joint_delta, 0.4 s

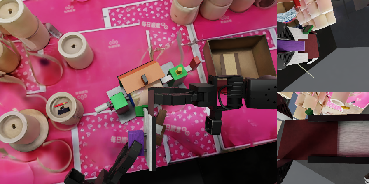R joints -22 -74 38 -124 54 -27 -25, 344 -37 418, 19 97 11, -42 -2 91, 89. L joints 49 51 -25 -146 77 -15 -25, 229 33 366, 62 -74 27, -42 -3 91, 24. Camera 213 28 1021, 24 -6 -97, -25 -97 0

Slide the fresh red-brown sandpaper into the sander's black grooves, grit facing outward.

R517490503483508517496489 L500500500500500500500476
